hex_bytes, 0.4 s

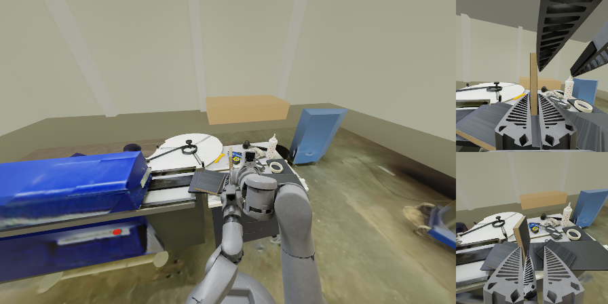R 62 428 471, -4 54 84, 100 8 -1, 53. L 24 512 511, 1 3 100, 100 -8 -1, 19. Base. Camera 682, 0 57 82, 100 -1 0

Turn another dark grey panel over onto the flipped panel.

6E2B2983A7F88097198C272064E7877B67DC1C3FFF803804801
